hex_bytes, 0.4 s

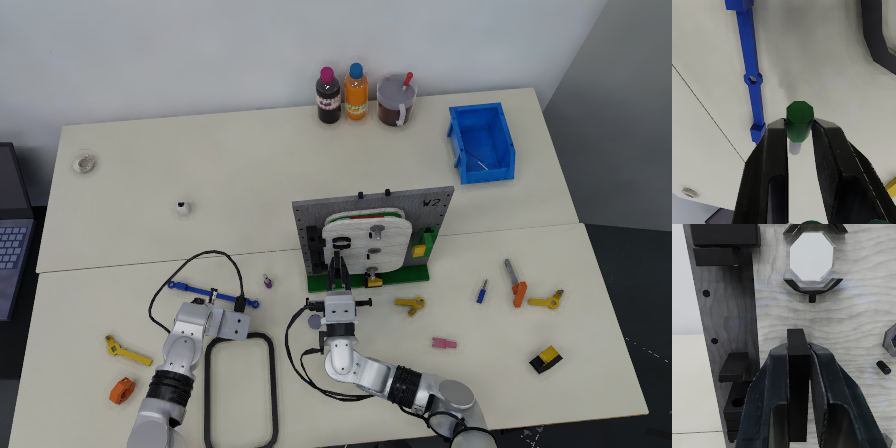R -16 841 334, -5 -14 99, 100 0 5, 10. L -279 950 275, -18 92 35, -23 31 -92, 13. Camera 1017, -2 90 44, 100 2 0

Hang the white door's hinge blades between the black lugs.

800800800800800800FFF8826B769DA1C95058AFFF
